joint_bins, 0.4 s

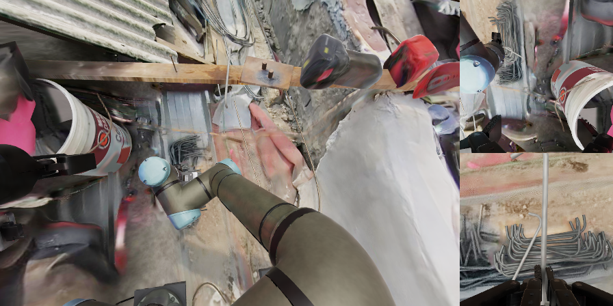R joints 118 -66 119 -149 -97 -56, 423 133 94, 14 -6 -99, -99 8 -14, 7. L joints 73 -126 112 -102 -81 -15, 374 278 517, 46 3 -89, -1 100 2, 88. Camera 209 10 887, 38 -10 -92, -12 -99 6

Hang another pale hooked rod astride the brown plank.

124 97 97 210 110 30 0 128 128 128 128 128 128 255
